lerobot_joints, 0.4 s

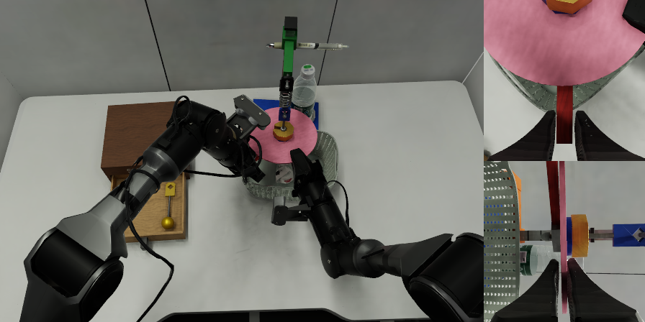R joints 38 112 -39 24 -65 -99, 410 -90 166, 96 27 -8, 8 0 100, 3. L joints -32 117 -105 -8 62 18, 398 11 171, 19 -30 -93, -76 -65 5, 12. Camera 11 6 880, 48 2 -88, -2 -100 -3
{"right_j1.pos": 38.4, "right_j2.pos": 112.1, "right_j3.pos": -39.0, "right_j4.pos": 24.3, "right_j5.pos": -65.2, "right_j6.pos": -99.2, "right_grip.pos": 3, "left_j1.pos": -31.6, "left_j2.pos": 116.7, "left_j3.pos": -104.8, "left_j4.pos": -7.7, "left_j5.pos": 62.3, "left_j6.pos": 18.2, "left_grip.pos": 12}

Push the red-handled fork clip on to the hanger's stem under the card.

{"right_j1.pos": 38.4, "right_j2.pos": 112.2, "right_j3.pos": -38.9, "right_j4.pos": 24.2, "right_j5.pos": -65.5, "right_j6.pos": -99.1, "right_grip.pos": 0, "left_j1.pos": -32.0, "left_j2.pos": 119.8, "left_j3.pos": -109.8, "left_j4.pos": -7.3, "left_j5.pos": 64.6, "left_j6.pos": 17.3, "left_grip.pos": 0}
